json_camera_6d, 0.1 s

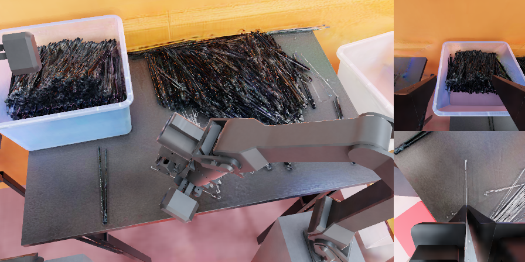R -24 102 721, -35 33 88, 44 -77 47, 0. L -352 -128 598, -15 -28 95, 98 -17 10, 86. Camera 708, -1 -52 -85
{"right": {"position": [-0.024, 0.102, 0.721], "rotation": [-0.829, -0.547, -0.118, 0.440, -0.767, 0.466], "gripper": 0.000}, "left": {"position": [-0.352, -0.128, 0.598], "rotation": [-0.132, -0.944, -0.303, 0.980, -0.171, 0.105], "gripper": 0.086}}

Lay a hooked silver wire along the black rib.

{"right": {"position": [-0.025, 0.102, 0.721], "rotation": [-0.825, -0.554, -0.111, 0.448, -0.762, 0.469], "gripper": 0.000}, "left": {"position": [-0.352, -0.128, 0.598], "rotation": [-0.131, -0.944, -0.304, 0.980, -0.170, 0.104], "gripper": 0.086}}
